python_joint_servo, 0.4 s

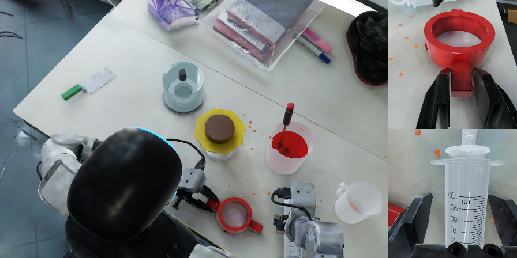R joints -12 -77 8 -24 84 69 -5, 222 -232 21, 33 16 -93, 42 -91 -1, 55. L joints -30 45 -62 -19 -31 11 -23, 170 -59 19, 3 -91 -40, -100 -3 0, 18. Camera -79 -151 927, 39 22 -89, 50 -87 0
right.servo_j([-0.206, -1.344, 0.148, -0.410, 1.467, 1.205, -0.088])
right.gripper.move(0.055)
left.servo_j([-0.530, 0.788, -1.086, -0.339, -0.542, 0.193, -0.401])
left.gripper.move(0.018)

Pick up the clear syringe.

right.servo_j([-0.221, -1.341, 0.155, -0.406, 1.462, 1.208, -0.096])
right.gripper.move(0.000)
left.gripper.move(0.000)
